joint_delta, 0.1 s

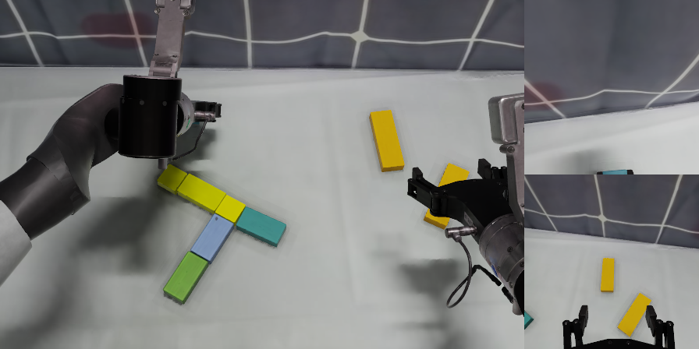R joints -7 17 -1 -125 25 62 -7, 462 -219 159, 79 14 -60, 16 -99 -2, 71. L joints -59 20 75 -63 -100 32 46, 617 97 51, 57 -5 -82, -7 -100 1, 29. Camera 117 -6 852, 45 0 -90, 1 -100 0

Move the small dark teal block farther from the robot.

L473499530526542540396488
